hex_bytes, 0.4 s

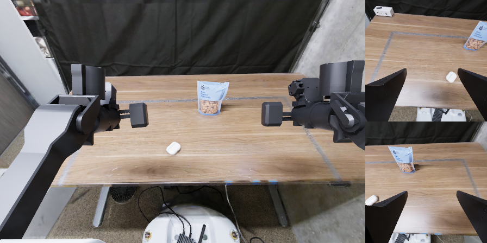R 291 359 373, -2 65 76, 100 1 2, 85. L -188 365 366, -1 68 73, 100 -5 6, 86. Camera 631, -1 73 69, 100 1 0

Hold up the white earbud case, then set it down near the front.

80080080080080080001C5B8B11B249A14BB444000
